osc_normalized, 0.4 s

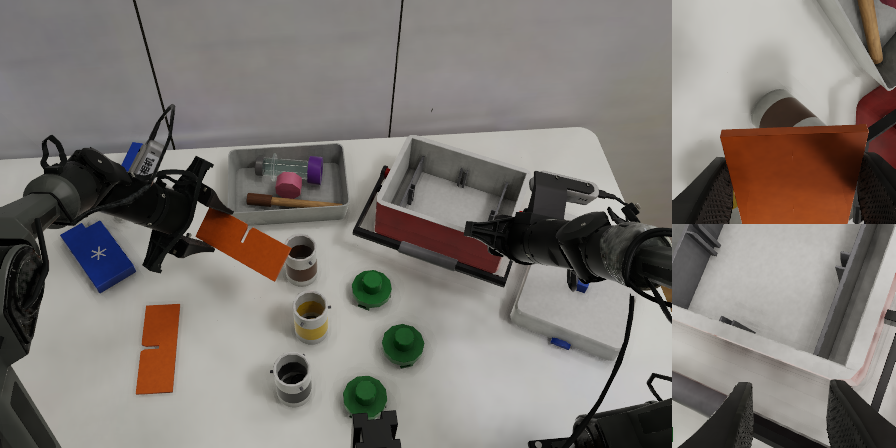R 314 -257 127, 62 16 -77, -12 -95 -30, 30. L 366 149 138, 22 -56 -80, 66 -52 55, 52. Camera -211 34 919, 58 -6 -81, -10 -99 0

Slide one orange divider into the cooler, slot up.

[0.087, 0.269, 0.060, 0.137, 0.062, 0.245, 0.41, 0.181, -0.251, -0.036, -0.116, -0.195, -0.151, 0.77]
